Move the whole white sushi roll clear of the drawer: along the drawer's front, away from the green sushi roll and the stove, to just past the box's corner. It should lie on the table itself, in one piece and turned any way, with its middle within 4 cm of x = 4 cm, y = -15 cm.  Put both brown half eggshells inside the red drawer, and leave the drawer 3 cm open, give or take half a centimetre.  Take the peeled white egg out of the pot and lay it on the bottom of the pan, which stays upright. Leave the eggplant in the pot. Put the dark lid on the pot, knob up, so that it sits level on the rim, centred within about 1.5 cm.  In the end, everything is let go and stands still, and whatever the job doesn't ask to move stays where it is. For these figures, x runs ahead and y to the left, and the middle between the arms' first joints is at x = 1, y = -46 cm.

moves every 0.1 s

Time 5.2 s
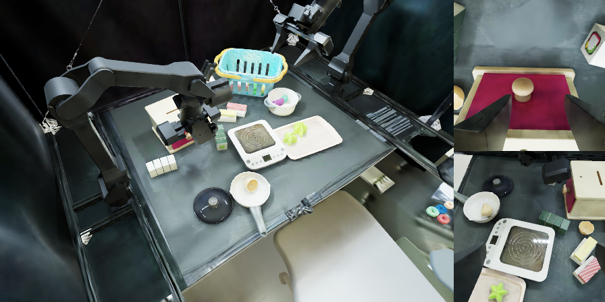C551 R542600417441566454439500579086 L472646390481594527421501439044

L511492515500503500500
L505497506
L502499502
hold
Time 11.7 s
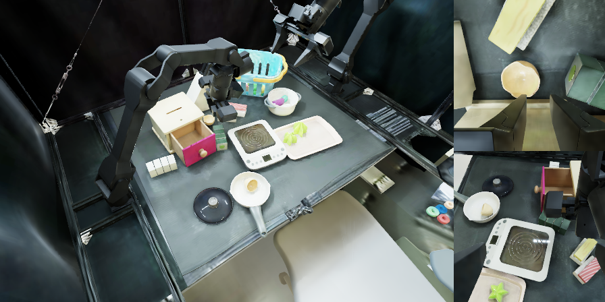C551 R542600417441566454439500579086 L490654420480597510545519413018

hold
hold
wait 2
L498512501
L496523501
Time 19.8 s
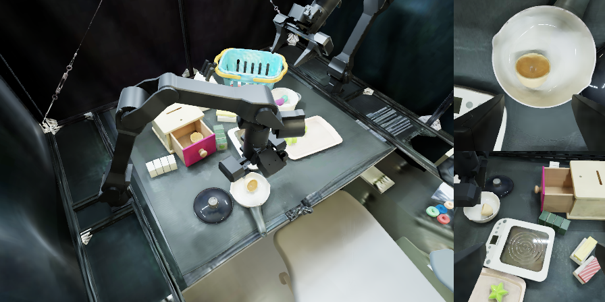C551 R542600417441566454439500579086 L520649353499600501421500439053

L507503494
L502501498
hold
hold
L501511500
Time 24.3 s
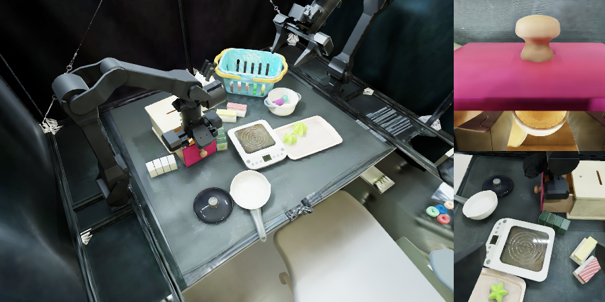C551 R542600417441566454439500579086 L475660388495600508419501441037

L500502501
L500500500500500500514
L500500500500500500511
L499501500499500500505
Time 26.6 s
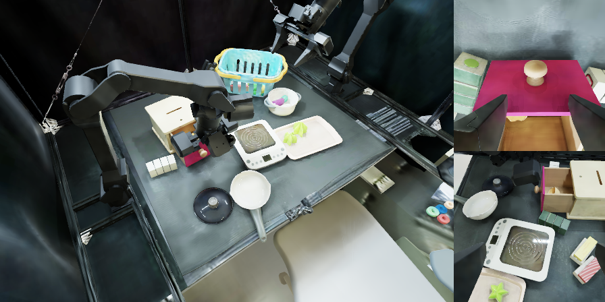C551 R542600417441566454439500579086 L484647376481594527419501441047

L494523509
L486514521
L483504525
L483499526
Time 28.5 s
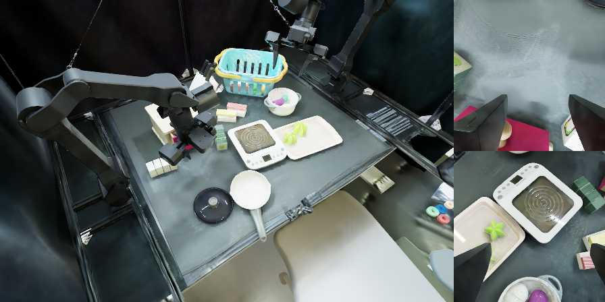C551 R549618426475582449406493533074 L478652372516599505443514419047

R515545522518464495492 L511502454483481472500
R516545522518464495500 L510501455483481472500
R516544522517463495493 L510500455484481472500
R515544522518463495500 L511500455484482472500
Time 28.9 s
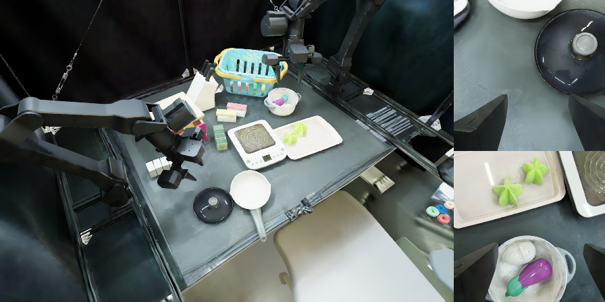C551 R556636435506593464402499481065 L482653354553585494472511405047

R511542520515470496500 L510499459484483474500
R507541518512476497500 L508499462485484475500
R502531512506488498500 L506500472489488482500
R499521508502496499500 L504500481493491488500
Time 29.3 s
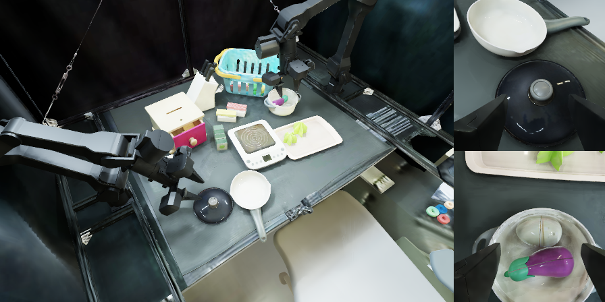C551 R559650441518596479411507454063 L485653340576564495493500400047

R499509503 L502499492497496495500
R500503501 L500500498
hold
hold
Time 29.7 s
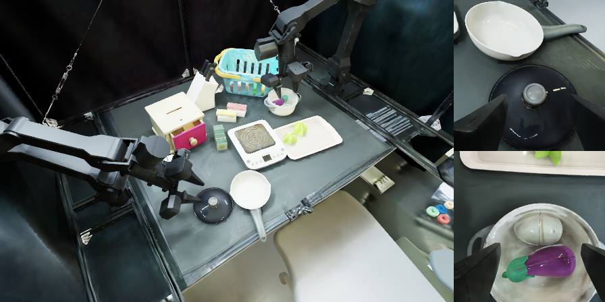C551 R559651442518596479411506455063 L485653339578562496496498400047

hold
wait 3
R499512499
R500523498501500500500
R501526498
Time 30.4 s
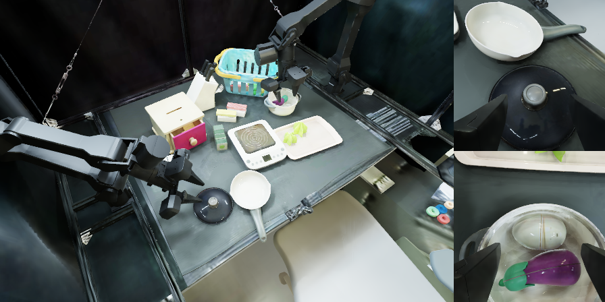C551 R559657441518596479411506454063 L485653339578562496496498400047

R501523499
R501519499
R501516499
R500513498
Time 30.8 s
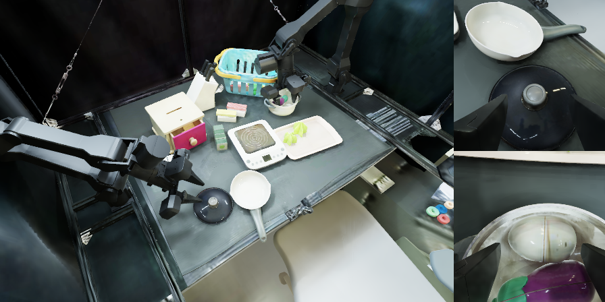C551 R560664441518596480411507455063 L485653339578562496496498400047

R501512499
R500508500
R500503500
R500500500500500501481
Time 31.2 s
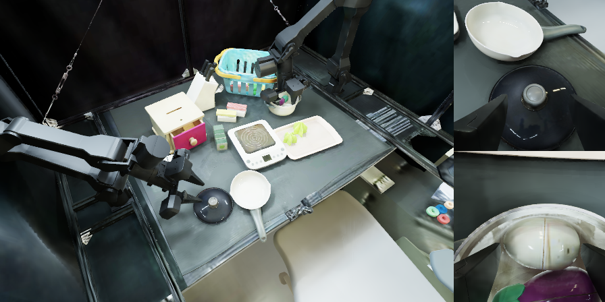C551 R560666441518596480411507455060 L485653339578562496496498400047

R500500500501500500481
R500500500500501500490
R500500500500501500492
R500500500500500500492
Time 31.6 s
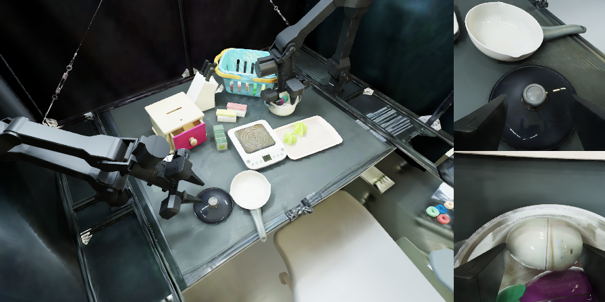C551 R560666440517596480411507455053 L485653339578562496496498400047

R500500500500500500492
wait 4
R499489502
R499477503
R498467500500502501490
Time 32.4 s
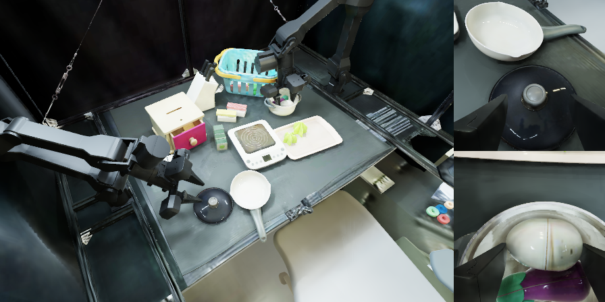C551 R560660441517596480411506456053 L485653339578562496496498400047

R497464497499504501490
R494457483496515503490
R491452471494526505490
R484468450492532507490
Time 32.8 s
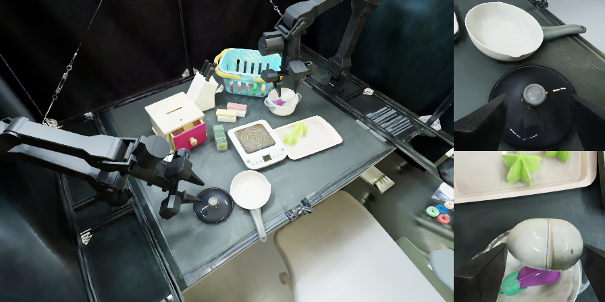C551 R556645433506596473402500478053 L485653339578562496496498400047

R478487438492534507490
R475498432491533506490
R474500432491533506490
R474501433492532506490
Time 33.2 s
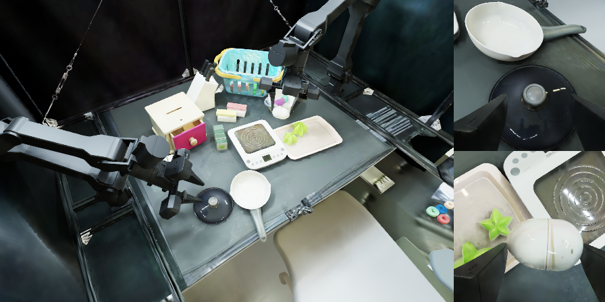C551 R546644406483593467403491524053 L485653339578562496496498400047

R475501433492533506490
R474501434492533506490
R474502434492532506490
R474503434492531505490
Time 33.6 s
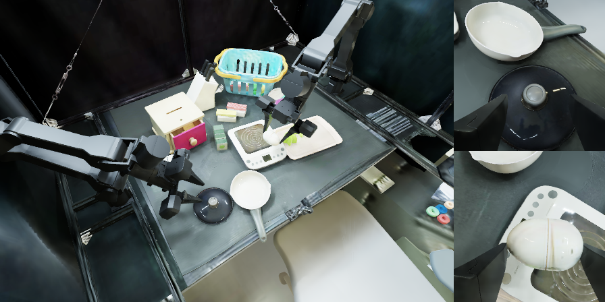C551 R536646380460588473425486565053 L485653339578562496496498400047

R474505436492530505490
R477508443495518503490
R479510450498506501490
R484509462
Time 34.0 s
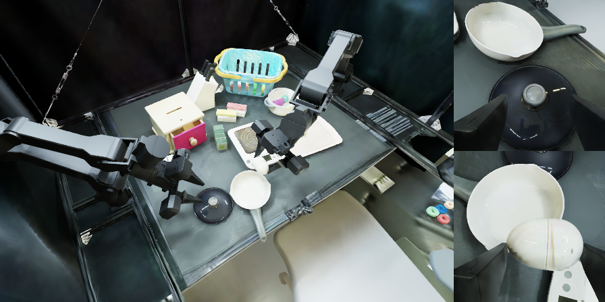C551 R527651358451585479441486580053 L485653339578562496496498400047

R488508472499499501490
R493505485
R496502492
R499501498
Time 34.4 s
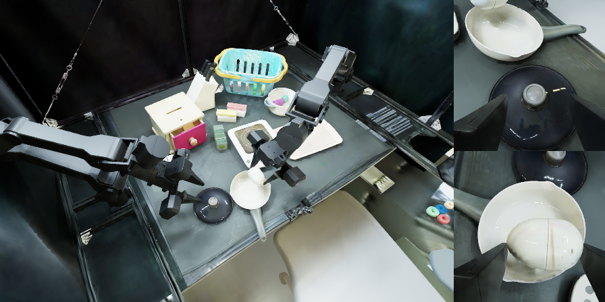C551 R524653352451584478441486579053 L485653339578562496496498400047

hold
hold
hold
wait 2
R494508497499500501490
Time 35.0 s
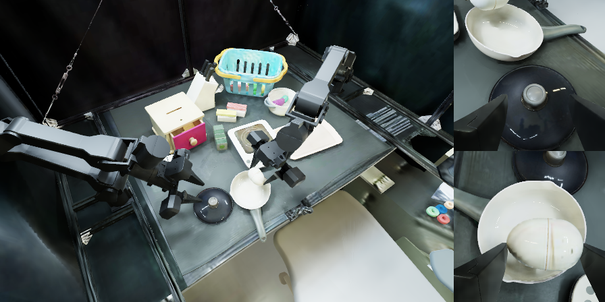C551 R524653352451584478441486579053 L485653339578562496496498400047

R488517495498500501490
R486522496
R489523498
R493519500501500500490
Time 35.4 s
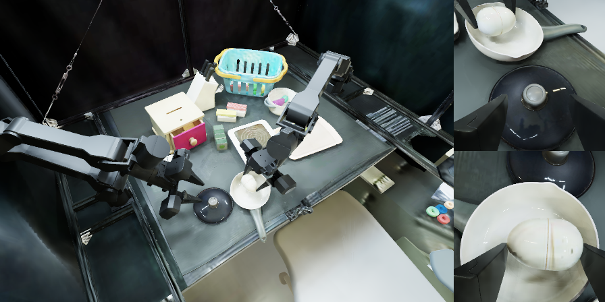C551 R519661351450583477441487580053 L485653339578562496496498400047

R497517502502500499490
R499515503
R499514504501501499490
R499509503
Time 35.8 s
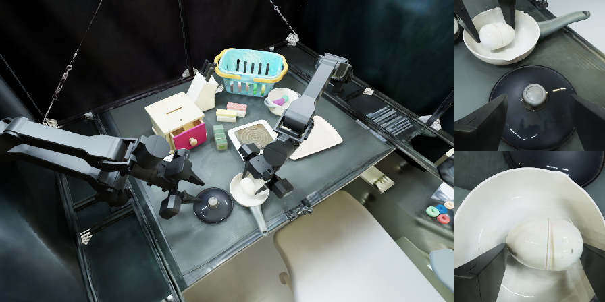C551 R519667352451584478441486579053 L485653339578562496496498400047

R499505502
R500503501
R500503501
R500503501
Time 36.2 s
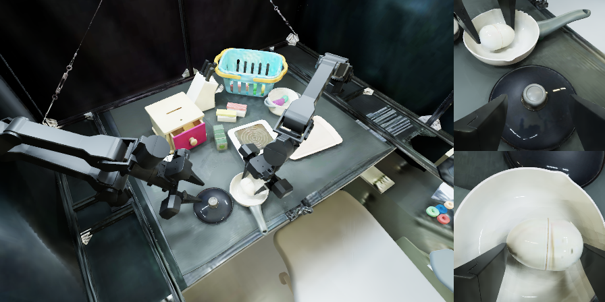C551 R519667352450584478441486580053 L485653339578562496496498400047

R500503501
R500503501
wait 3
R500501501501500500514
R500500501501500500510
R500500501500500500507
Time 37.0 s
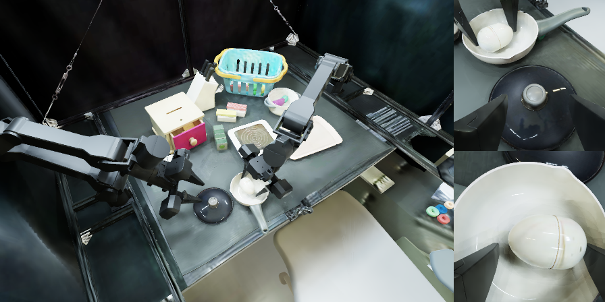C551 R519668353451584479441485580063 L485653339578562496496498400047

hold
R502490500
R504481501
R506471503500500500506
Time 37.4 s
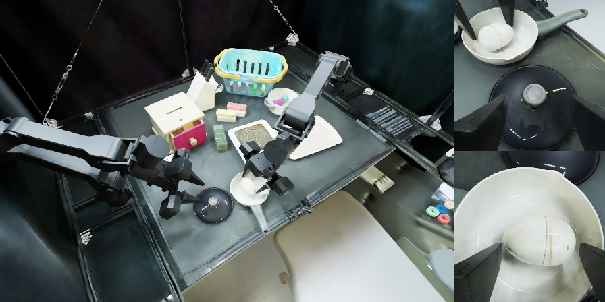C551 R520664354451585479441485580062 L485653339578562496496498400047

R508464503499500500506
R515454507
R522446510
R532445519500497500500
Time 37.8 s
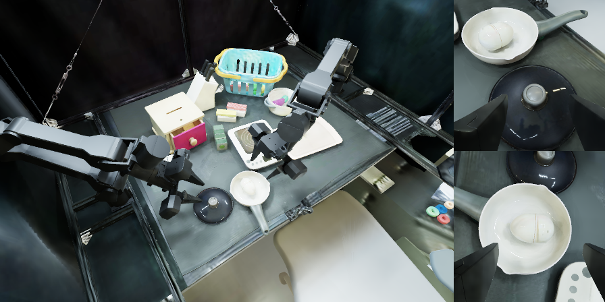C551 R527646357451585479441486579066 L485653339578562496496498400047

R538448526500495499500
R546461538499491498500
R550472546499488497500
R552479550499486497500
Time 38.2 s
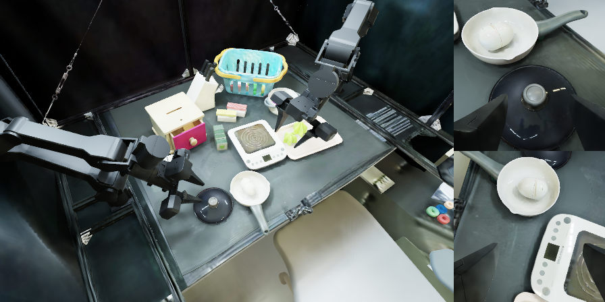C551 R545631372458586472431489571066 L485653339578562496496498400047

R552479550498486497500
R553478550498486497500
R553479550498486497500
R551478549498487497500
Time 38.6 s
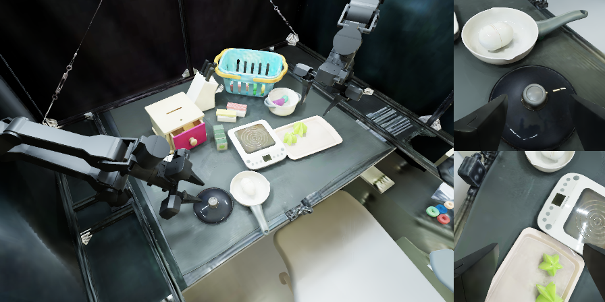C551 R566622392468587463418495558066 L485653339578562496496498400047

R549479548498487497500
R542483540499489497500
R535486533499491498500
R523490523499494499500
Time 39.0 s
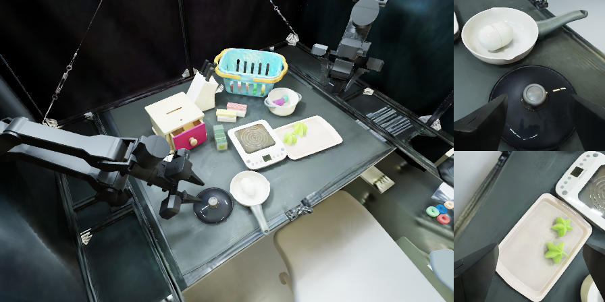C551 R581615407477588457411499546066 L485653339578562496496498400047

R515493515499496499500
R507496507
R503498502
hold
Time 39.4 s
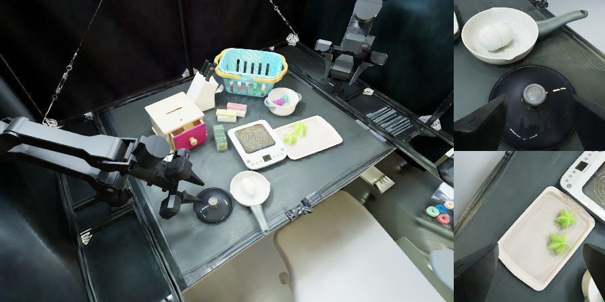C551 R584614410479588457410500544066 L485653339578562496496498400047

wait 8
L506509500
L512517500
L514521499
L513520499
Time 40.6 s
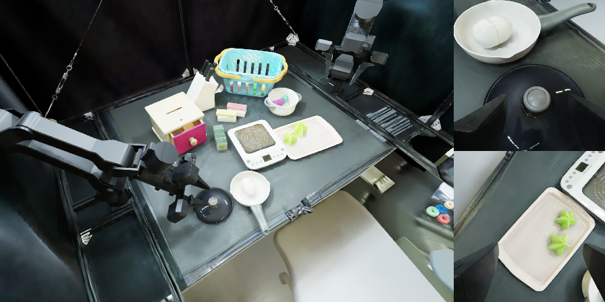C551 R584614410479588456410500544066 L490659339578562496496498400047

L511517500
L509515500
L507513500
L507511499
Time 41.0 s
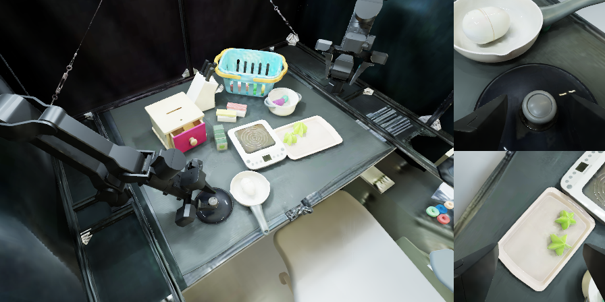C551 R584614410479588456410500544066 L493665339578562496496498400047

L504506499
L501502500
L499501500500500500466
L500501500500500500466
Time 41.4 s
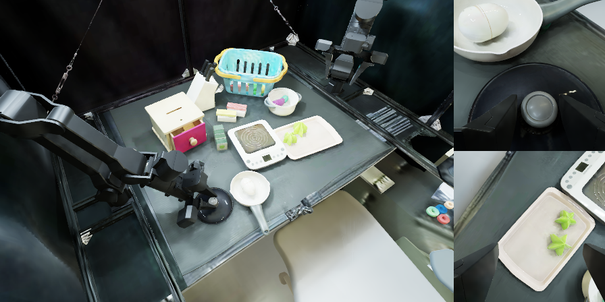C551 R584614410479588456410500544066 L494666339578562496496498400027

L500501500500500500481
L499501500500500500492
L499501500500500500492
L500501500500500500492
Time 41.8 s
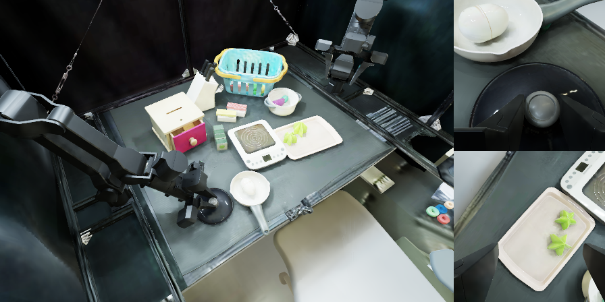C551 R584614410479588456410500544066 L494666339579562496496498400022

hold
hold
hold
hold
L494489498
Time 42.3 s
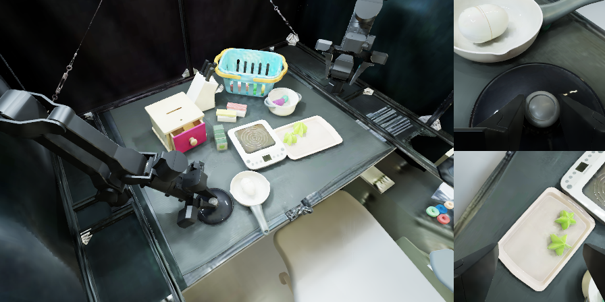C551 R584614410479588456410500544066 L494665338579561496496499400022

L490477496
L497464507500497501490
L508453518500493499490
L521453537500487499490
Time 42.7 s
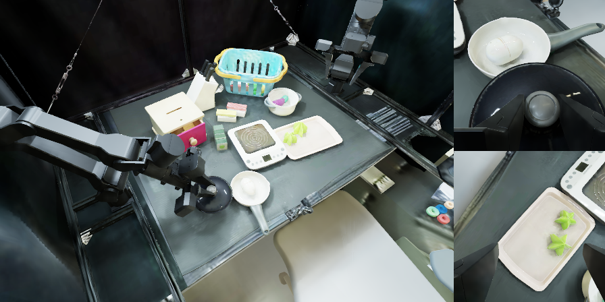C551 R584614410479588456410500544066 L494651343578562501503498400022

L528460550500483499490
L532462559500481499490
L532464557500481499490
L533470560500480500490
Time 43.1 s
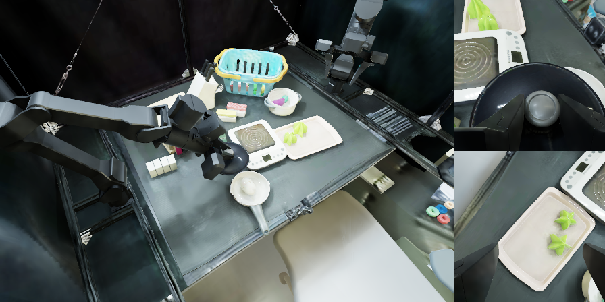C551 R584614410479588456410500544066 L507637365576562521528499404022

L533476562500479499490
L533486565500479499490
L534494566500480499490
L534503566500480499490
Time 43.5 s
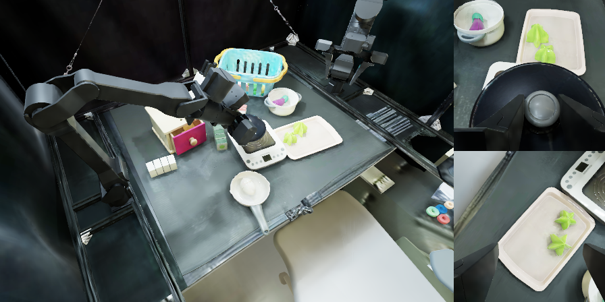C551 R584614410479588456410500544066 L520633391566562542554499416022

L533509566500480499490
L532512566500480499490
L532512565500480499490
L530511560501482499490
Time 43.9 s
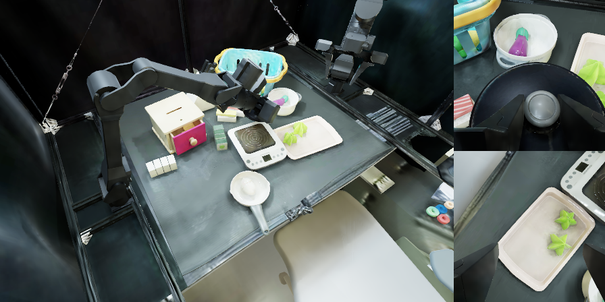C551 R584614410479588456410500544066 L533639417553562558575499434022

L527509554501484499490
L521507541500488499490
L515505531500491499490
L509502518500494499490
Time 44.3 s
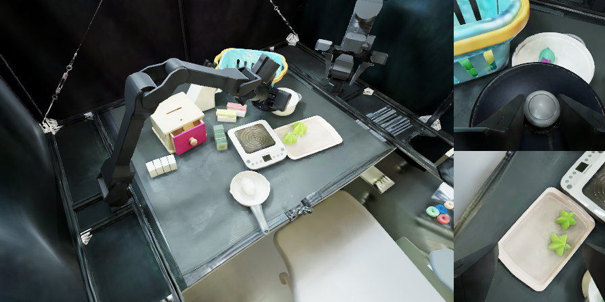C551 R584614410479588456410500544066 L540643433543561566584499447022

L505500509
L502499502
L501498501
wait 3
L509501507
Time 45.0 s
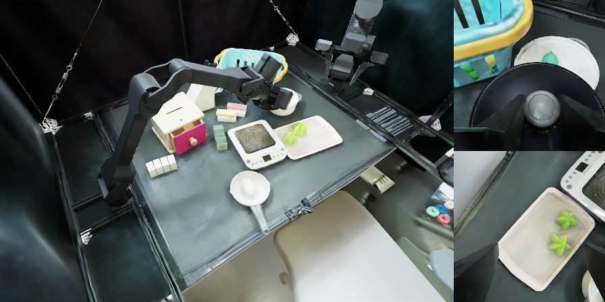C551 R584614410479588456410500544066 L541643434542561567585499448022

L519502512
L527504519
L531505523
L528506521
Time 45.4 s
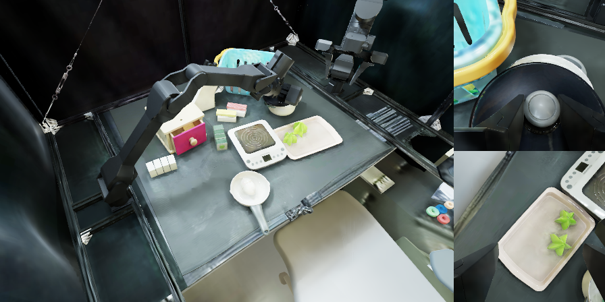C551 R584614410479588456410500544066 L552646442542561567585498448022

L524506518
L515507512
L508507508
L503508505
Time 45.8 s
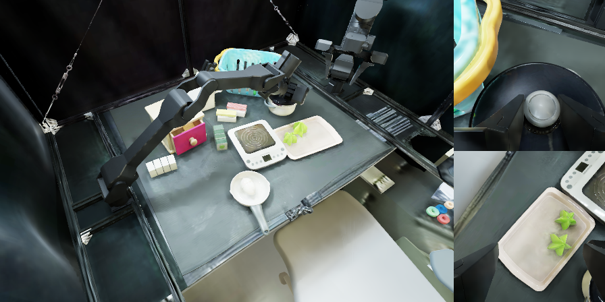C551 R584614410479588456410500544066 L557649446542561567585498448022

L502510504
L501508502
L500505502
hold
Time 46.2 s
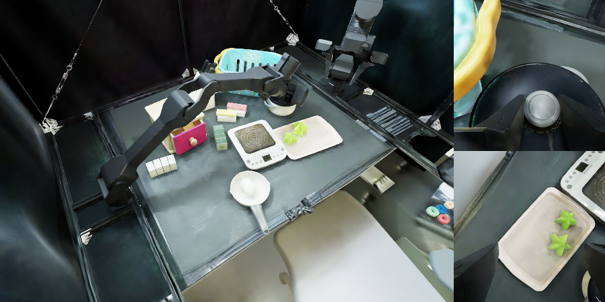C551 R584614410479588456410500544066 L558651447542561567585498448022

L500503500
hold
hold
L500501500500500500523
L500501500500500500523
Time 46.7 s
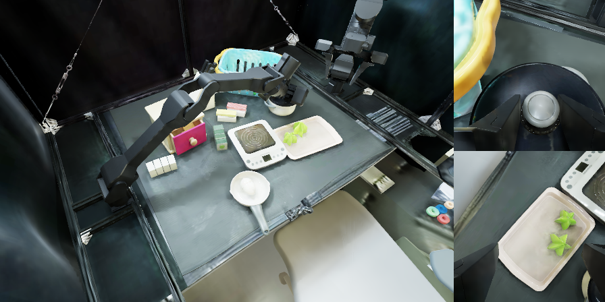C551 R584614410479588456410500544066 L557651448542561567586498448037

L499501500500500501517
hold
hold
hold
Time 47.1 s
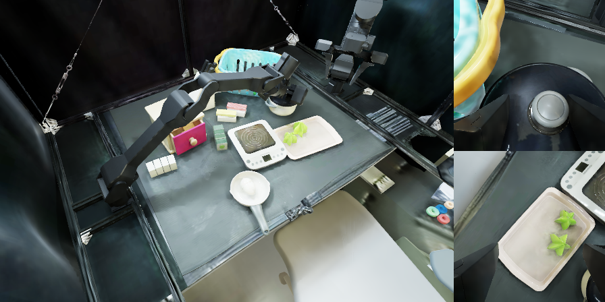C551 R584614410479588456410500544066 L557651448542561568586499449044

hold
L496494493
L492488486
L490483479
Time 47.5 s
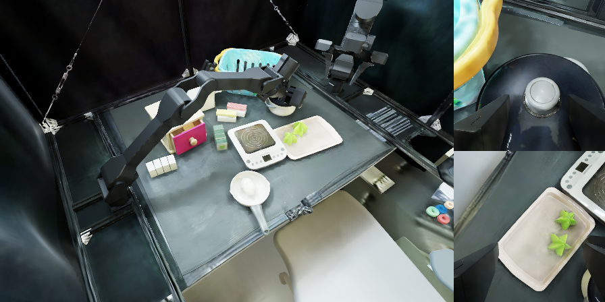C551 R584614410479588456410500544066 L555650444541562566585499448044

L489477479
L489469474
L489464469
L491463468
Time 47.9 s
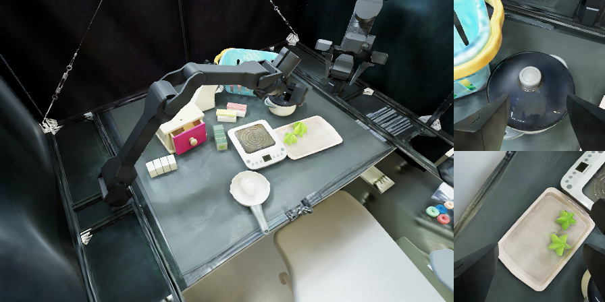C551 R584614410479588456410500544066 L552638433542562567585499448044

L492465470
L494474477
L495480484499500499500
L497488492
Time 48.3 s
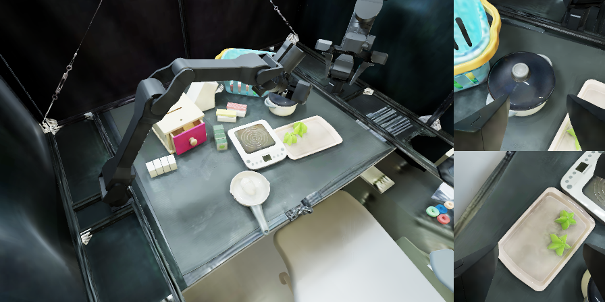C551 R584614410479588456410500544066 L550629424542562566585499447044

L498493497
L499495500
L500495500
L500496500
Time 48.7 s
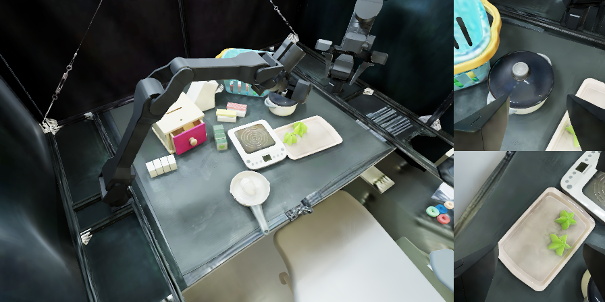C551 R584614410479588456410500544066 L549628424542562566585499447044

L500496500
L499497501
L499496501
L500497500
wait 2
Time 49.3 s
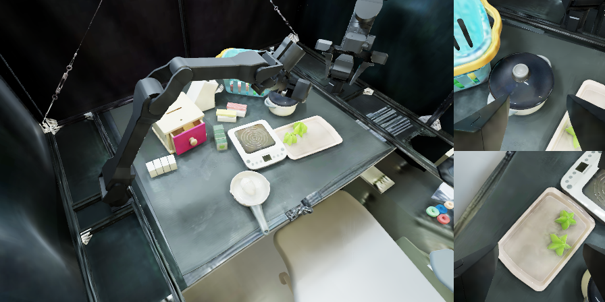C551 R584614410479588456410500544066 L549627424542562566585498447044

hold
hold
hold
hold
